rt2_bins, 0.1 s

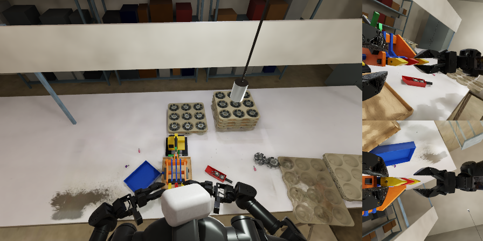R 311 -20 224, 26 96 -9, 38 -1 92, 17. L 301 100 231, 43 -88 -20, -40 1 -92, 37. Camera -57 16 1258, 64 -3 -77, -5 -100 0

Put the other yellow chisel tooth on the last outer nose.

0 129 128 128 128 128 128 255 128 128 128 128 128 128 154
